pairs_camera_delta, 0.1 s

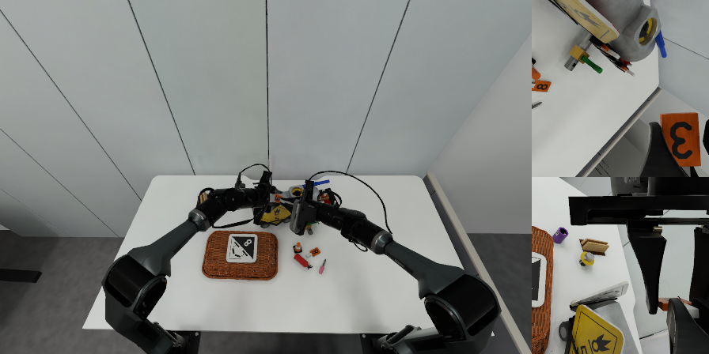R 60 77 763, -76 -19 62, 17 -98 -9, 9. L 35 67 791, 64 6 77, 19 -98 -9, 34. Camera 955, -2 -63 -77

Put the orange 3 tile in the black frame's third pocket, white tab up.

R: position x=+3 y=-1 z=+2 rotation rx=-0.2 ry=+0.7 rz=+0.4 grip=-9 | L: position x=-4 y=+1 z=-3 rotation rx=-0.2 ry=-0.1 rz=+0.0 grip=-1
